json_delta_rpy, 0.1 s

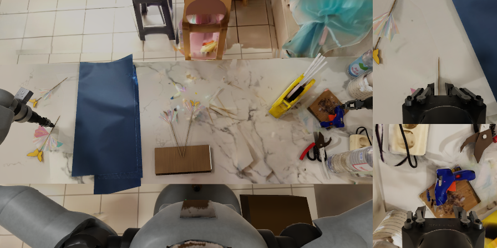R 463 -644 90, 21 1 -98, -3 100 1, 59. L 407 680 29, 0 0 -100, -37 -93 0, 23. Camera 141 4 1055, 25 4 -97, 1 -100 -4

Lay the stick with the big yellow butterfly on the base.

{"right": {"grip": 0.59}, "left": {"position": {"x": 1.3, "y": -1.0, "z": -2.6}, "rotation": {"roll": -0.3, "pitch": -0.2, "yaw": 0.1}, "grip": 0.24}}
